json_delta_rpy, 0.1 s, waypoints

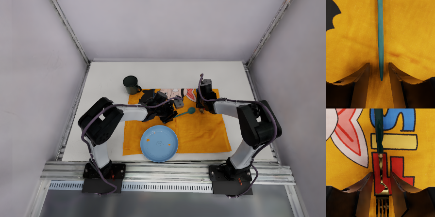R 398 -202 23, 69 -1 -72, 0 -100 1, 30. L 302 -20 21, 27 -67 -69, -93 -37 0, 33. Camera -111 16 850, 49 1 -87, 2 -100 0

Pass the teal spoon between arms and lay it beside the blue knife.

{"right": {"position": {"x": 4.5, "y": 6.9, "z": 59.9}, "rotation": {"roll": 0.8, "pitch": -2.8, "yaw": 5.4}}, "left": {"position": {"x": -2.9, "y": -1.1, "z": -4.9}, "rotation": {"roll": 0.5, "pitch": 0.2, "yaw": 0.1}}}
